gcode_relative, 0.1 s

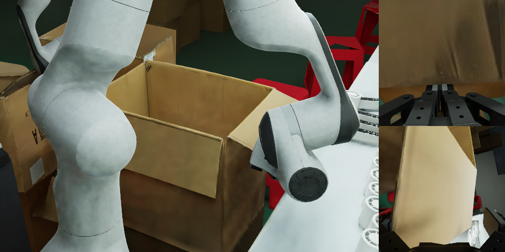R 523 -338 106, 69 65 -31, 41 -1 91, 85. L 495 377 -61, 11 -76 -64, -98 -20 7, 1. Camera -314 -893 688, 60 64 -48, 73 -69 0

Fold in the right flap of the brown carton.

T1 G91 G1 X-0.2 Y-0.7 Z4.1 A-0.4 B-0.5 C0.5 S84.6
T2 G91 G1 X-2.7 Y9.2 Z4.3 A0.7 B0.3 C0.0 S0.2
